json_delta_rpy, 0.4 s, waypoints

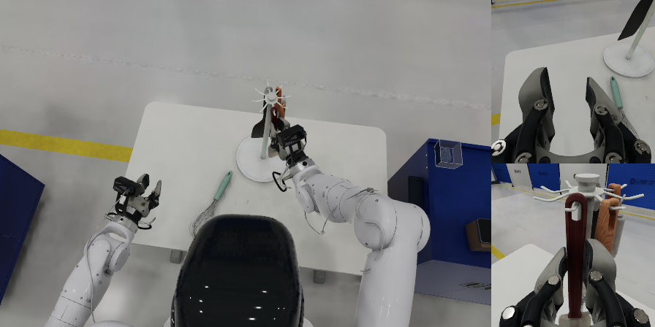R 632 -60 358, 85 51 7, 51 -86 0, 18. L 463 296 260, 93 -34 -17, -34 -94 0, 35. Camera 78 -8 1292, 41 3 -91, 7 -100 0

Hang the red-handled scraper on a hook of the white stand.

{"right": {"position": {"x": 9.6, "y": -15.5, "z": -2.1}, "rotation": {"roll": -0.2, "pitch": -0.6, "yaw": 9.5}, "grip": 0.00}, "left": {"position": {"x": 0.1, "y": 0.0, "z": 0.0}, "rotation": {"roll": -0.3, "pitch": -0.5, "yaw": -0.7}, "grip": 0.32}}
